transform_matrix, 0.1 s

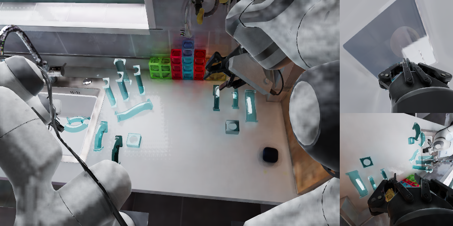R 470 -53 401, 0 57 -82, 18 81 56, 64. L 451 627 26, 7 -4 -100, 54 84 0, 7. Camera -106 -12 1117, 53 11 -84, 10 -99 -6
right matrix: -0.983 0.182 -0.004 0.470 0.147 0.808 0.570 -0.053 0.107 0.560 -0.822 0.401; gripper: 0.064
left matrix: -0.841 0.535 0.075 0.451 0.534 0.845 -0.043 0.627 -0.086 0.003 -0.996 0.026; gripper: 0.007

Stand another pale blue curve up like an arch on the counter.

right matrix: -0.981 0.193 -0.019 0.469 0.149 0.812 0.564 -0.050 0.125 0.551 -0.825 0.394; gripper: 0.038
left matrix: -0.840 0.538 0.077 0.445 0.536 0.843 -0.045 0.626 -0.089 0.003 -0.996 0.035; gripper: 0.000
